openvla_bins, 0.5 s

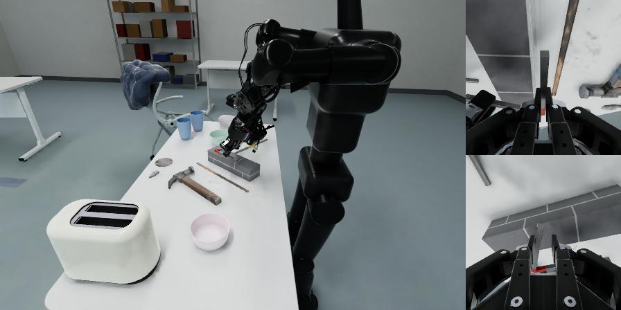R 11 -41 1064, -32 90 28, 49 41 -77, 26. L -25 -8 1001, -35 62 71, -66 37 -65, 8. Camera 572, 0 -88 -48

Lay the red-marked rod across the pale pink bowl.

160 89 159 127 118 124 76 125 141 105 128 122 125 0
